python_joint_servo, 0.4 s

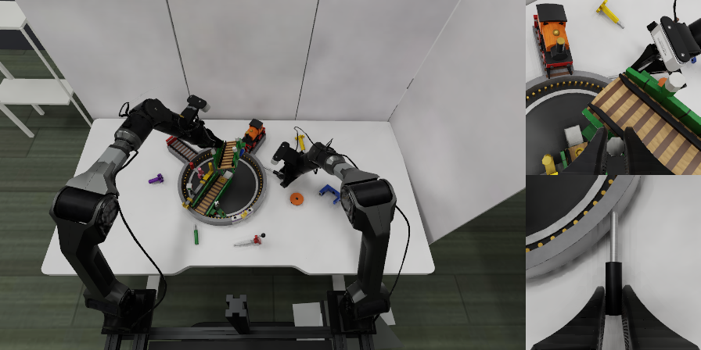R joints 13 122 -77 38 37 -76, 427 -119 41, 21 46 -86, 88 -46 -3, 11. L joints -14 107 -95 -39 63 39, 414 84 234, 20 -64 -75, -68 -64 36, 11. Camera -106 -36 939, 51 -2 -86, 1 -100 3
right.servo_j([0.221, 2.138, -1.351, 0.660, 0.646, -1.329])
right.gripper.move(0.011)
left.servo_j([-0.239, 1.859, -1.657, -0.678, 1.094, 0.685])
left.gripper.move(0.011)

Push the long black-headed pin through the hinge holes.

right.servo_j([0.251, 2.147, -1.347, 0.685, 0.689, -1.362])
right.gripper.move(0.000)
left.servo_j([-0.291, 2.091, -1.922, -0.592, 1.092, 0.851])
left.gripper.move(0.000)
